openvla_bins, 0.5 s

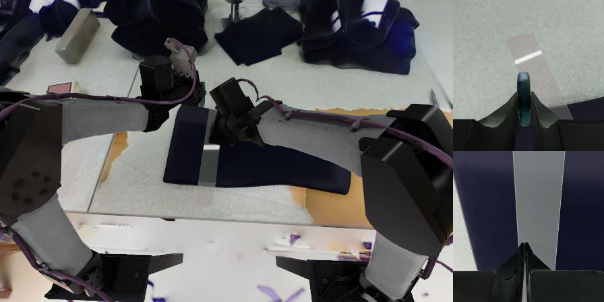R -46 -38 603, -42 -5 91, 86 29 42, 0. L -80 -194 631, 48 -55 68, 88 34 -34, 12. Camera 568, -1 -44 -90

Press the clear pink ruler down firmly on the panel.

139 148 147 121 136 125 0 128 128 128 128 128 128 0
